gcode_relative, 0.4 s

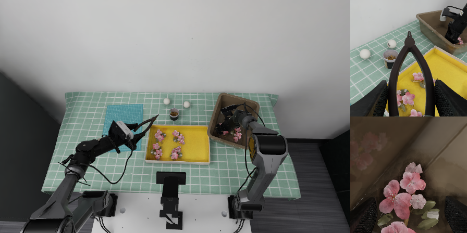R 380 -274 25, 24 11 -97, 39 -92 -1, 71. L 261 142 232, 61 -69 -39, -73 -68 7, 49. Camera -91 -25 926, 52 2 -86, 2 -100 -1

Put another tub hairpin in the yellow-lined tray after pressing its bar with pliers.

T1 G91 G1 X0.4 Y-0.8 Z0.5 A-0.1 B-0.1 C-0.3 S45.8
T2 G91 G1 X0.0 Y0.0 Z0.0 A0.0 B0.0 C0.0 S30.3
